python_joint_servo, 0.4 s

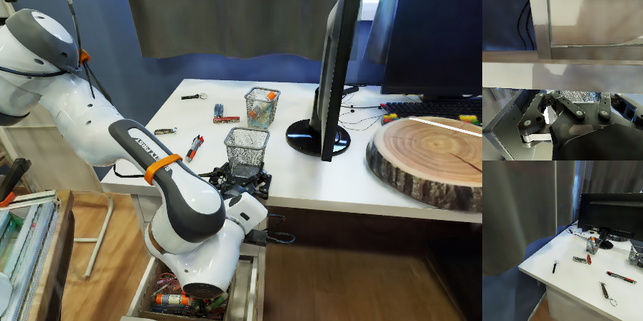R joints 84 98 -41 -125 -151 64 -123, 500 284 39, 49 87 9, -87 49 0, 78. Camera 318 -318 489, 22 79 -57, 96 -27 -1
arm.servo_j([1.459, 1.708, -0.723, -2.183, -2.639, 1.122, -2.138])
arm.gripper.move(0.078)

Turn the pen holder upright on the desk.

arm.servo_j([1.457, 1.713, -0.723, -2.180, -2.641, 1.113, -2.137])
arm.gripper.move(0.088)
